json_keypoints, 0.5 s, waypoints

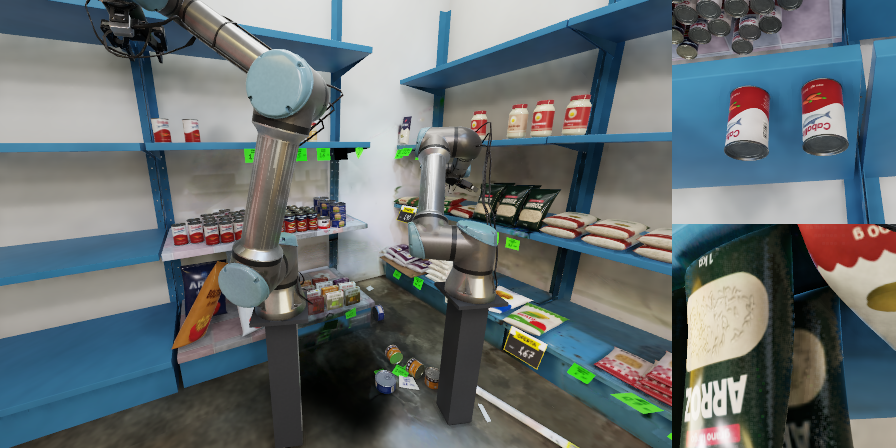R 653 -717 563, -32 -82 -47, 95 -29 -14, 88. L 199 656 1051, 84 14 -53, -17 99 0, 66. Camera -771 231 794, 96 -12 -26, -13 -99 -1
{"right": {"points": [691.9, -618.6, 619.1, 602.1, -701.3, 570.0, 703.9, -733.0, 555.2]}, "left": {"points": [98.1, 639.1, 1114.1, 191.3, 698.7, 1050.7, 205.8, 613.6, 1050.8]}}

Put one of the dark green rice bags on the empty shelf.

{"right": {"points": [666.8, -665.2, 602.8, 561.2, -728.1, 556.1, 653.4, -782.3, 544.3]}, "left": {"points": [98.1, 639.1, 1113.9, 191.4, 698.7, 1050.5, 205.9, 613.5, 1050.6]}}
